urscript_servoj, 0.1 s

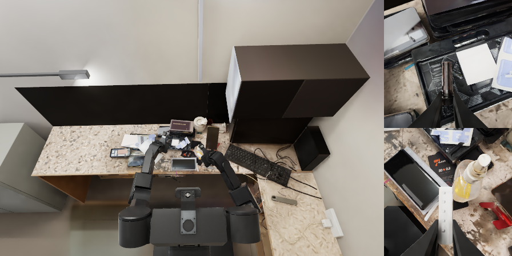R joints -21 16 25 -99 -30 15 76, 450 -82 122, 42 40 -81, 69 -72 0, 16. L joints 33 -11 -13 60 16 -20 -50, 600 172 39, 58 -28 -77, -43 -90 0, 13. Camera -135 -27 1310, 57 1 -82, -1 -100 -2
servoj([-0.3729, 0.2853, 0.4332, -1.7347, -0.5323, 0.2552, 1.3275]) # right
rq_move(213) # right
servoj([0.5690, -0.1942, -0.2282, 1.0424, 0.2837, -0.3516, -0.8785]) # left
rq_move(221) # left

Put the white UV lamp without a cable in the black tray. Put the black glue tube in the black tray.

servoj([-0.3729, 0.2863, 0.4332, -1.7342, -0.5340, 0.2552, 1.3275]) # right
rq_move(249) # right
rq_move(255) # left
